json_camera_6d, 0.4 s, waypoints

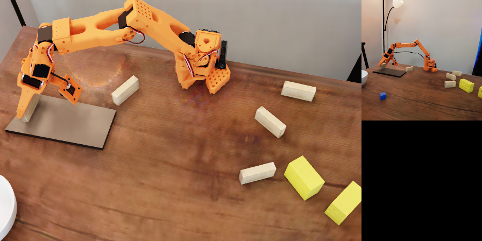R -283 -46 813, -40 53 75, 16 -76 63, 62. Camera 700, 0 -54 -84
{"arm": {"position": [-0.283, -0.046, 0.813], "rotation": [-0.901, -0.375, -0.218, 0.163, -0.759, 0.630], "gripper": 0.062}}

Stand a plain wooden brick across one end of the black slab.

{"arm": {"position": [-0.287, -0.042, 0.823], "rotation": [-0.901, -0.375, -0.218, 0.163, -0.759, 0.630], "gripper": 0.022}}
